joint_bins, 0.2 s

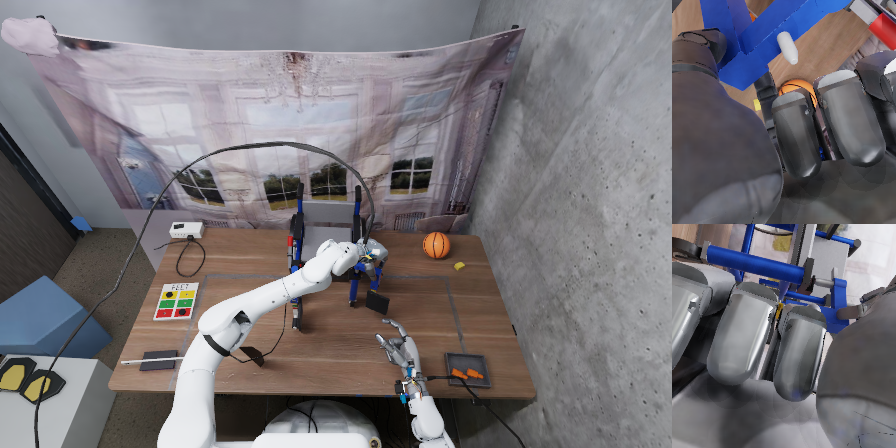R joints -101 -30 1 -121 29 19 -5, 403 -188 223, 48 86 17, -83 38 41, 67, tips -64 -118 236, -60 -198 237, -25 -138 135, -4 -141 131, 14 -147 123. L joints -12 14 69 -90 28 22 -49, 580 -181 284, 0 0 -100, 90 -43 0, 23, tips -60 146 219, -60 181 221, -30 148 124, -9 149 120, 11 155 112. Camera -74 -9 1244, 67 -3 -74, -1 -100 3

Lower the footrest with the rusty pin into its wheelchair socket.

128 128 128 128 128 128 128 188 128 128 128 128 128 128 128 128 128 128 128 128 128 128 128 128 128 133 124 134 132 127 0 128 128 128 128 128 128 128 128 128 128 128 128 128 128 128
